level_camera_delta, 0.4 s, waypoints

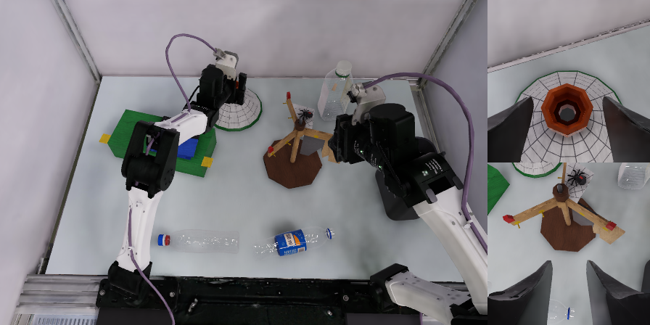R 208 673 458, -29 51 81, 95 6 31, 37. L -41 866 806, 34 27 90, 93 1 -36, 68. Camera 983, -1 86 51, 100 1 0

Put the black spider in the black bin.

R471534615467535490501 L492494471499500500501
